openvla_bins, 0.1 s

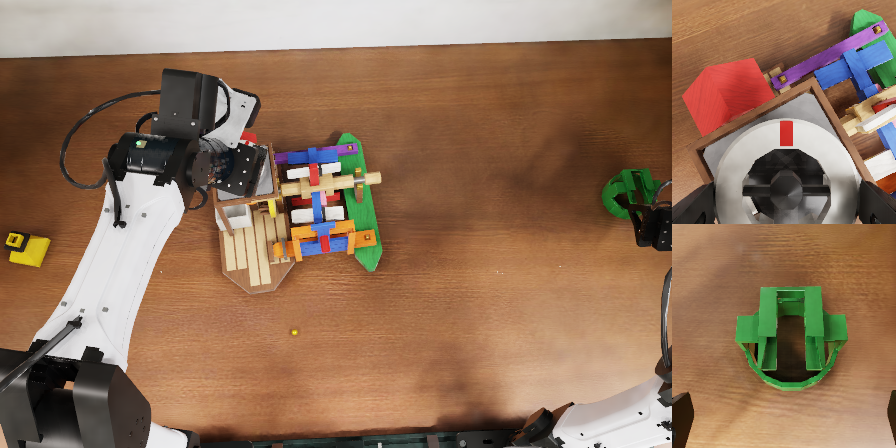R 522 -24 895, -6 -38 92, 100 -6 4, 91. L -142 -91 798, 17 -12 98, 94 31 -12, 67. Camera 914, 0 -37 -93

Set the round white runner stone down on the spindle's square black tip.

128 128 128 128 128 128 244 128 128 128 128 128 128 175
